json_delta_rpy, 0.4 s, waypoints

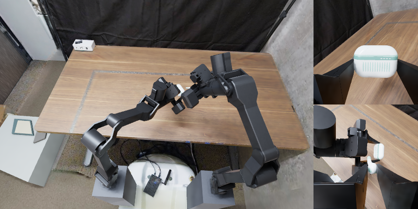R 301 -95 334, 51 45 -74, 69 -72 4, 11. L 404 -52 185, 72 -61 -33, -70 -62 -36, 56. Camera -155 21 898, 55 3 -83, 6 -100 0

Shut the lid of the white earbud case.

{"right": {"position": {"x": -0.1, "y": 0.0, "z": -0.1}, "grip": 0.08}, "left": {"position": {"x": 45.1, "y": 3.9, "z": -75.5}, "rotation": {"roll": 9.9, "pitch": 24.0, "yaw": 12.0}, "grip": 0.53}}
